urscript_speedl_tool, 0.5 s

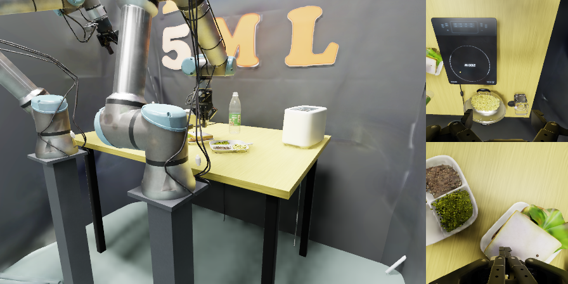R -41 228 1194, 0 100 0, -95 0 32, 3. L -479 -113 1331, 28 87 40, -84 3 53, 88. Camera 311, 0 25 97, 100 0 0

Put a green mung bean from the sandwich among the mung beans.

speedl(in_tool([0.134, -0.183, 0.081, 0.00, 0.00, 0.00]), a=5) # right
rq_move(255) # right
speedl(in_tool([0.000, 0.000, 0.000, 0.00, 0.00, 0.00]), a=5) # left
rq_move(0) # left
